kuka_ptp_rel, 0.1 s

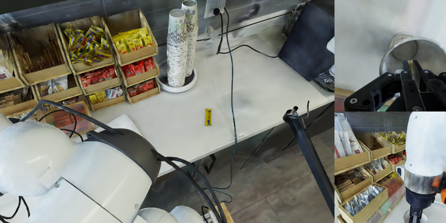R joints 32 6 4 -126 -1 132 22, 442 317 93, 0 0 -100, -26 97 0, 11. Camera 0 -6 860, 52 -21 -83, -39 -92 -1

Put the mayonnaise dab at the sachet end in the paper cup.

PTP_REL {A1 0.00, A2 0.00, A3 0.00, A4 0.00, A5 0.00, A6 0.00, A7 -0.14}
GRIP(21.3)
